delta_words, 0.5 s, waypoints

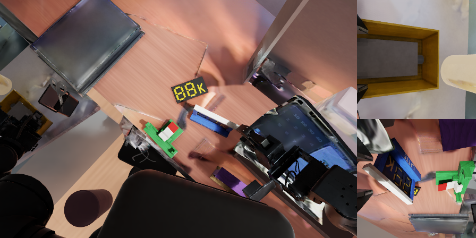R 189 729 104, -51 61 60, -40 -79 47, 41. L -516 869 160, -38 86 33, 64 -1 77, 69. Camera 853, 0 98 20, 100 0 0

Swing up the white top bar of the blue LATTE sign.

R right 7 down 3 away 1 tipaway 0 close 1 L left 1 tipaway 0 open 1
